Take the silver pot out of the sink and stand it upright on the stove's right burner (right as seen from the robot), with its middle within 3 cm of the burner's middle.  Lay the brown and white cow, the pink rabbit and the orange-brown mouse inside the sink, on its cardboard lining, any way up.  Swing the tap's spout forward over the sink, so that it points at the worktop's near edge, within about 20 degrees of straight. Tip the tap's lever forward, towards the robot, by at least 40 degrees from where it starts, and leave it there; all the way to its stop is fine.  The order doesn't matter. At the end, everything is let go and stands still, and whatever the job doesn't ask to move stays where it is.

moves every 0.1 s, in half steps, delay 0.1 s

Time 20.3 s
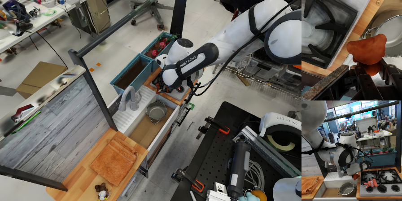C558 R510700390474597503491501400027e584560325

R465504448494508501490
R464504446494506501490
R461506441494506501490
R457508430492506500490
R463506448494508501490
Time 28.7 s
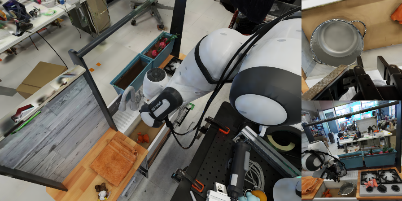C558 R496704361494599513427504432030e552555297

R496500491501510496500
R493504486
R492504484
R490504483
R488504481
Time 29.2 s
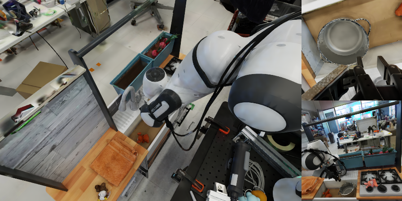C558 R498703362496599516423507436030e551554295

R490504483
R492502490
R496502499
R499502504
R501502506
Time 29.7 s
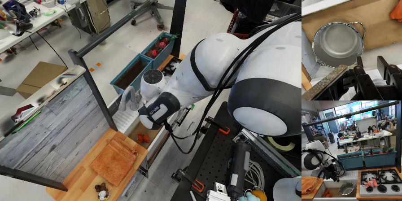C558 R496703359496599515423507437030e550554294

R499502506
R497502503
R497502503
R497502503
R497502503
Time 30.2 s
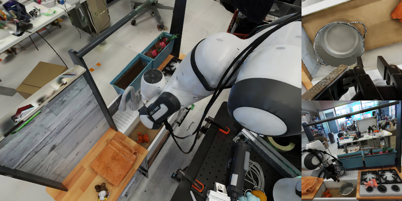C558 R496703360497599515423507436030e550554294

R497502503
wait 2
R498504500
R499504498
R499504498
R499504498
R499504498
R498504500
hold
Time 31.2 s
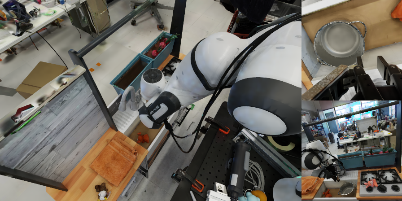C558 R496703360497599515423507436030e550555294

hold
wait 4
R500524502505502503500
R499550504512504509500
R498578508518504512500
R498598510523506516500
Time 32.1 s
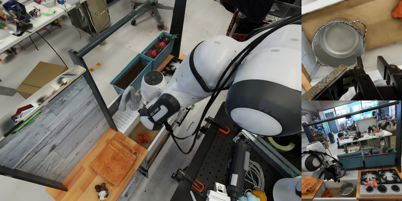C558 R496706360495598517422507437030e550557295

R497586512520506513500
R492578517514504510500
R487570521509502506500
R481560526507502504500
R480558530507502504500
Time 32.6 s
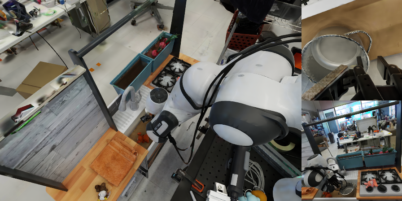C558 R497722360491597523421507439030e547571296

R487540528505500503500
R492524523
R496508518
R495500513
R496496509504500501470
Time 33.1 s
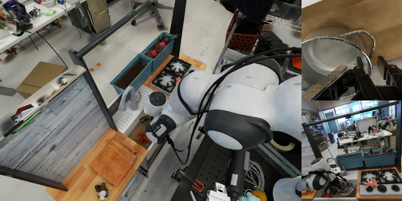C558 R495729363490596525420507440030e547579297

R499496506504500501470
R503498505502500499472
R503500503502500499483
R502500500502498499492
R502502499502498500492
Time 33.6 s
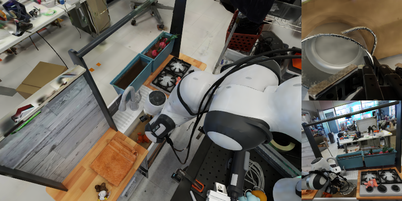C558 R495728364490596526420507441008e547580296

R502502499502498500492
hold
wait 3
R510494494
R517490488
R522478485
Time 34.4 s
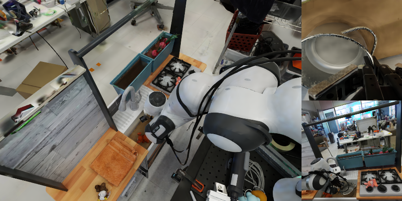C558 R495729364489596527420508440008e546580296

R525466481
R525438481
R521410480
R517376481
R515352479495502497493
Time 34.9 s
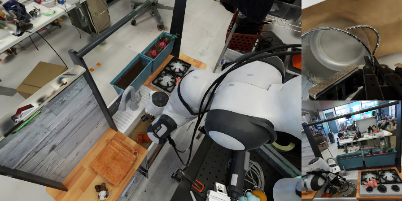C558 R496724364488595529420508440006e547575295

R520342476495502497494
R525342471493502496494
R526366469491502496494
R526390469491500496494
R528428468491500494494
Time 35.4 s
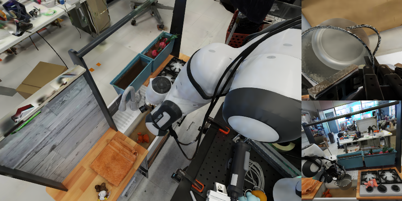C558 R495701365487595530420507441006e549556292

R528458470491500494494
R525478473493500494494
R522486477493500494494
R517486479493498494494
R514482483495498495494
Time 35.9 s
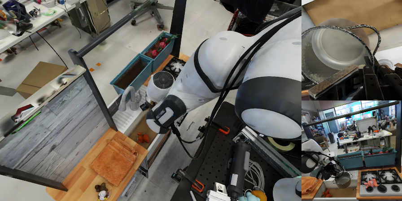C558 R497696364487595528419507441006e550550291

R512482484495498497494
R509484490
R506490493
R503496497
hold
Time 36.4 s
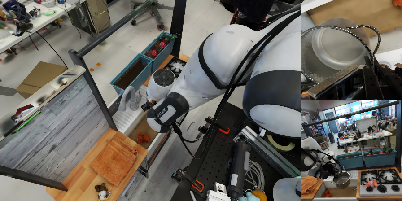C558 R498693362489596526420507441006e551546290

R500506502
R497506503
R497504503
R495504503
R495504503
R495504503
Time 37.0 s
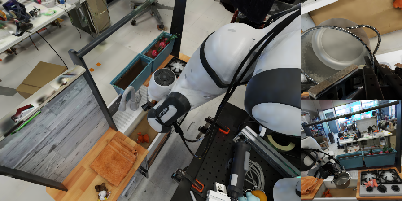C558 R499693361489596526420507440006e552546290

R493504502
R495502503
R495502505
R495502505
R495502505
R495502503
R497504503
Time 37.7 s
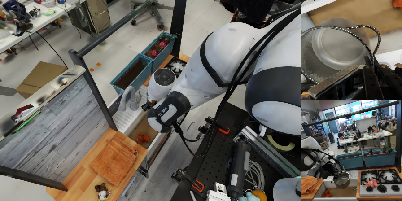C558 R499693361489596525420507440006e552546291

R498504501
R500504502
hold
hold
hold
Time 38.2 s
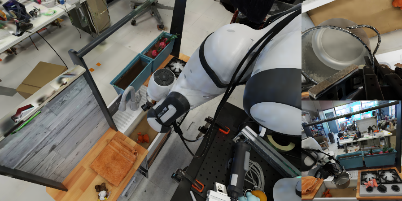C558 R498694361489596526420507440006e552546291

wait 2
R501474502502498500494
R501448504502496499494
R517418531503488497494
R536394556503482497494
R555412571499480494494
R569440574498482493494
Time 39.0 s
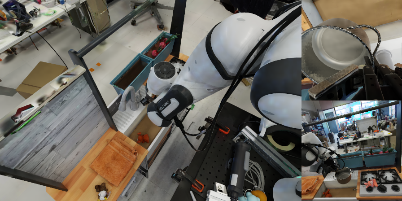C558 R498685369487595529423508437006e555543292

R570468568496484493494
R550486541496488493494
R540496540495486495494
R532498545495486495494
R535500560495484495494
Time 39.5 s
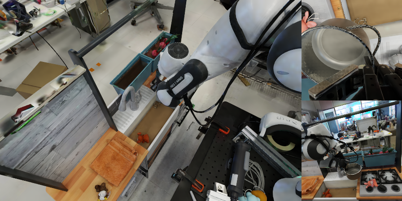C558 R509680383486595529428510432006e564540301

R531500553497488495494
R533504559497488495494
R532508563497486495494
R533510570497484495494
R525510558497488495494
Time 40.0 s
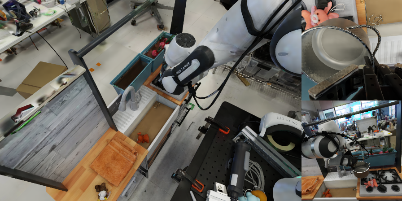C558 R516679395486595528432512427006e570542308

R528510562497488495494
R528510564497486495494
R530510573497484495494
R523510557497488495494
R526510562497488495494
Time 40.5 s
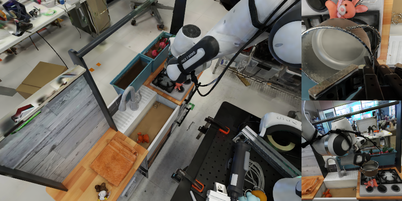C558 R522680407486595528436513424006e575546314

R525510566497486495494
R527510574499484498494
R522510561499486498494
R526512564499486498494
R527512566497486497494
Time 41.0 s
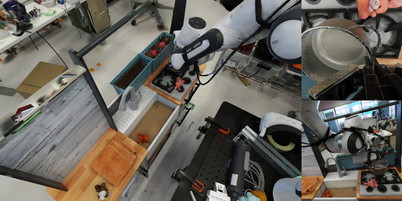C558 R530681421485595528441515420006e582552321

R527512574497484495494
R520510560497486497494
R513528550499486498494
R505544538499486498494
R499554529499486498494
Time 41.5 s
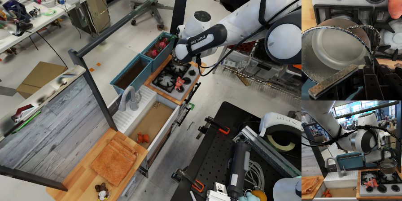C558 R537682433485595528446516417006e587560326

R495546519497488497494
R493542513497490497494
R490534506497492497494
R489530502499492498494
R488524497497492497494
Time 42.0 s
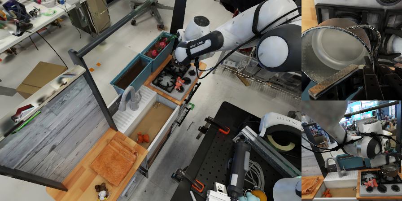C558 R538690437484595528449516416006e588569328

R488522497496494499494
R490522498496494499494
R491522496496494499494
R491524494497494497494
R491520494497494497494
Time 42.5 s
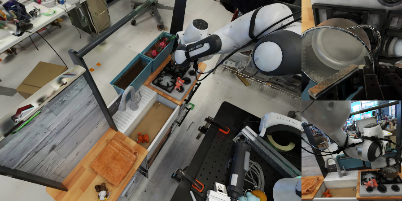C558 R537693437484595528449516415006e588572329

R491514494497494497494
R491508494499494498494
R491504494499494498494
R491502494498494500494
R491502494496496499526
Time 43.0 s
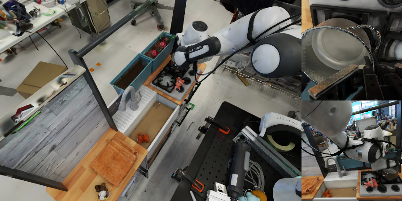C558 R537695437484595528450516415006e588574329

R493502494496498499526
R497502497498498500525
R499502498500500500515
R500504498500500500505
R500504498
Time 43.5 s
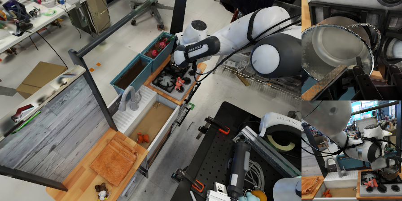C558 R536695437484595526452516414032e587574329

hold
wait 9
R503478495
R509456490
R512444476498510500500
R518436459494520501500
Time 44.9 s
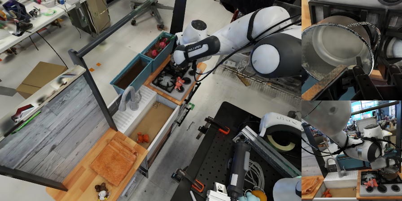C558 R536695437484595526452516414032e587574329

R522448444487532501508
R522462433484542500508
R524474428482548500512
R524482426480550499505
R525484424480552499509
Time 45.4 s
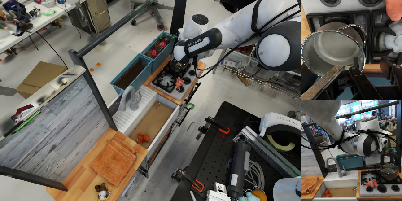C558 R537687433486596525438511422041e585564326

R526482426480552499500
R528482427478552499509
R528480427477552501505
R526480426477552501509
R526480426479552501500
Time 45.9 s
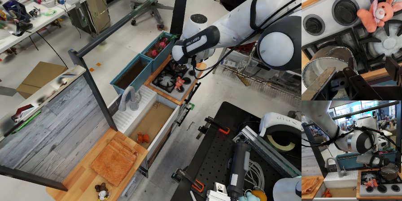C558 R538686424491598518416502446056e581558323

R526480428480552499508
R523482429480548499500
R521482437484540498500
R520484443486534499505
R521486447486530499505
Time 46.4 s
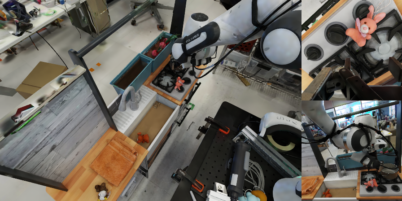C558 R540685417493599511405496471065e580553320

R520486449486528499505
R520486451486526497500
R518486453488524497500
R515486454488524497500
R514486458490518498500
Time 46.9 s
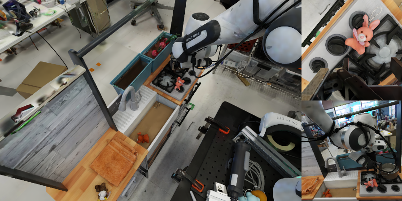C558 R541685413493599508402495483070e579551319

R515488464490512498500
R514488468492508498500
R515488471492506498500
R513488470495506497500
R513490470495506497500
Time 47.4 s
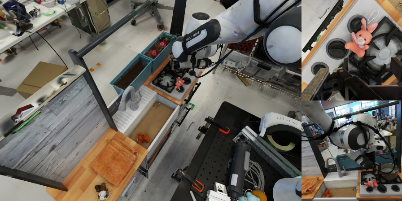C558 R541684411493600506401494489070e579550319

R512490476495504497500
R508492483
R506494491
R502498499
hold
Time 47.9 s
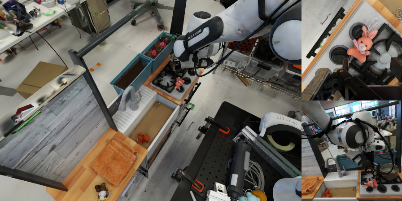C558 R543682408494600503401494491070e579547317

R500504502
R499504504
R499504504
R499504506
R499504506
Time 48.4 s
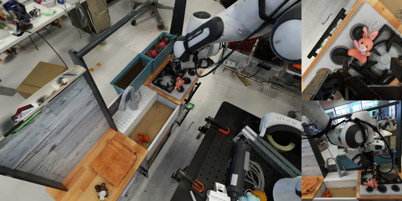C558 R543682407495600503401495491070e579546317

R499504504
R499504504
R499504504
R499504504
R499504504
R499504506
R499502506
R499502506
R497500505
R497500505
R497500503
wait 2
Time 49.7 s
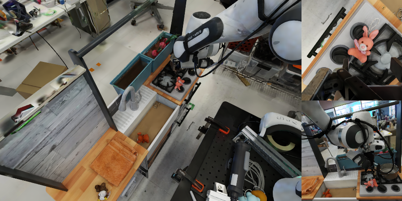C558 R543683408495600504401495491070e579547317

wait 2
R502504500501508504500
R502510500502514509500
R504518501503524513500
R504524501506532520500
R505530497505538524500
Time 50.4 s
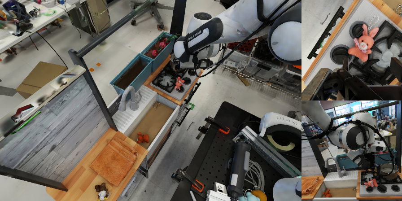C558 R543684409493600505400493497070e580548318

R506530493506542526500
R506530491506544526500
R504528491506546526500
R502524490504544526500
R502522492505544524500
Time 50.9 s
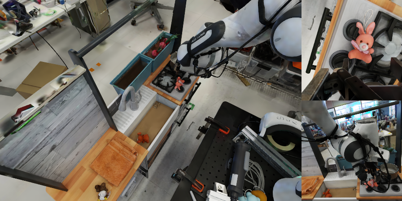C558 R544690410482598511404480520070e583550321

R501526494504534519500
R501532494503526515500
R497538495502516509500
R494540499503512505500
R491536504503508505500
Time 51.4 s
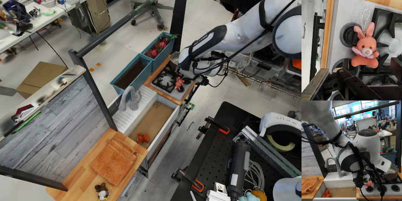C558 R544697410475595517412470537070e587554324

R488528507503506505500
R489522510503504505500
R491518512503504505500
R491516512503504503500
R491518510503504503500
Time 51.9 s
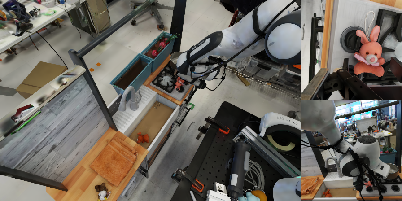C558 R543702410474595517413470538070e586559326

R491518510
R492514506
R492508506
R495502505
R495498505
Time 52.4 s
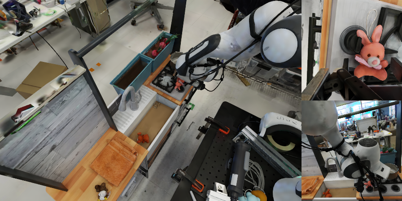C558 R543705411474595517413469538070e586562326

R495498503
R495498503501504502460
R496500501501504502460
R498500500501502502460
R500500500500502500460
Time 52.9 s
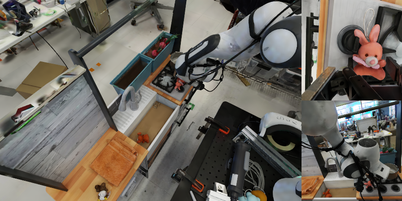C558 R542705411474595518413468539056e586563326

R502500499500500500460
R502500499500500500464
R502498500500500500474
R502498499500498500476
R502498499500498500476
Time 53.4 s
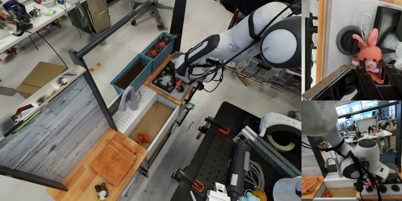C558 R542705411474595519414468540024e586563326

R502498499500498500476
hold
hold
hold
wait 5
R500474498
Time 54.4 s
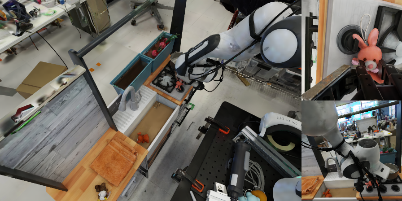C558 R542705411473594519414468539024e586562326

R500448498
R491424486498490493490
R483408467495478488490
R469442441492472484490
R462480425492472482490
R459518416492474482490
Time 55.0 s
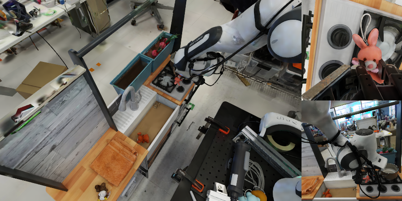C558 R537695410474595517410470530024e584555323

R474530430494480484490
R474538436494482484490
R473542442496482483490
R467548441496480483490
R472540452495484485490
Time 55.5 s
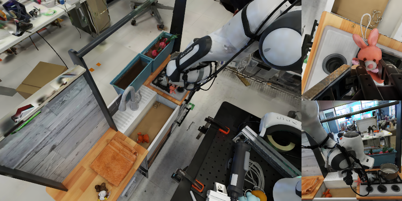C558 R529700397479597511404477517024e577554319

R469542451495484485490
R465542450495484485490
R459548447496482483490
R466540461497488485490
R462542462497486485490
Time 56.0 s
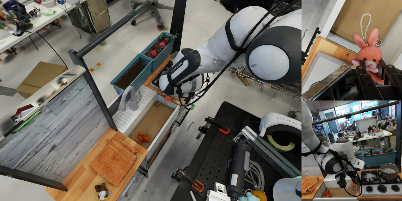C558 R521707385484598507401484504024e569558316

R458546461497484485490
R453550456496482483490
R463542466497488485490
R467558476500486484490
R475568484500484484490
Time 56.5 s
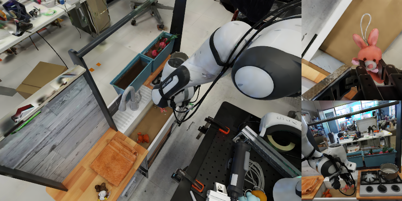C558 R513714375489599503401490492024e562563312

R481574491498484483490
R487574501499488485490
R493566511500494490490
R496556516502498492490
R498546516502500492490
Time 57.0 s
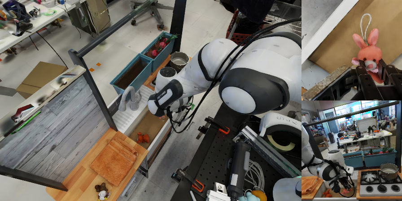C558 R510724371494600501402494483024e558572310

R498536516502500492490
R496530516501500494490
R497528514501502494490
R497528512499502494490
R500528510499502494490
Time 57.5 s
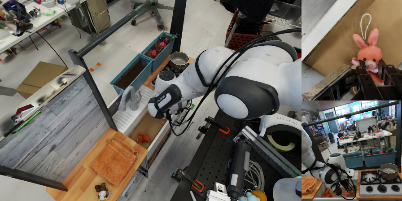C558 R510730372494600502402495482024e558578310

R500526510499502494490
R502520511501502494490
R502514511501502494490
R502510511501502494528
R500506510501502494528
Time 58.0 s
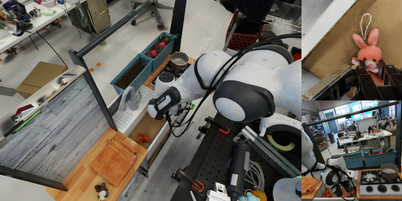C558 R510733372495600502402495481024e558581310

R500506510501502494528
R500506508499504494519
R501506504499502496509
R500504500
hold
